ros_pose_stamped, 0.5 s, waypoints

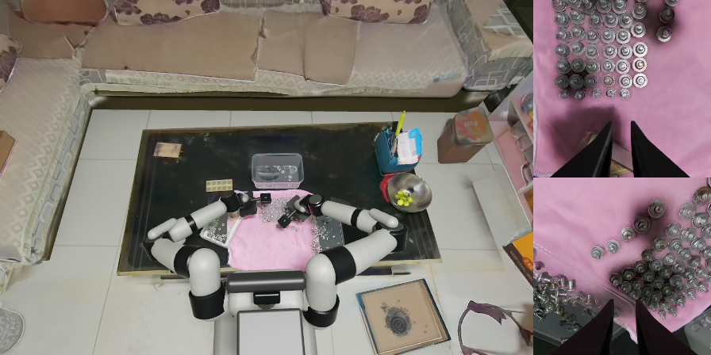R 375 -157 85, 5 2 -100, 77 64 5, 19. L 407 29 75, 3 -35 -94, -100 -6 -1, 16. Camera -140 14 1345, 49 -3 -87, -5 -100 1
right_pose: {position: {x: 0.3755, y: -0.1571, z: 0.0849}, orientation: {x: 0.423, y: 0.906, z: 0.019, w: 0.022}}
right_gripper: {position: 0.0192}
left_pose: {position: {x: 0.4072, y: 0.0292, z: 0.0748}, orientation: {x: 0.714, y: -0.676, z: 0.133, w: 0.122}}
left_gripper: {position: 0.0158}

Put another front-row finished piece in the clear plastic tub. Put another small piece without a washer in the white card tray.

right_pose: {position: {x: 0.3424, y: -0.1615, z: 0.0636}, orientation: {x: 0.326, y: 0.945, z: 0.010, w: 0.012}}
right_gripper: {position: 0.0199}
left_pose: {position: {x: 0.4077, y: 0.0067, z: 0.0625}, orientation: {x: 0.716, y: -0.676, z: 0.128, w: 0.117}}
left_gripper: {position: 0.0168}
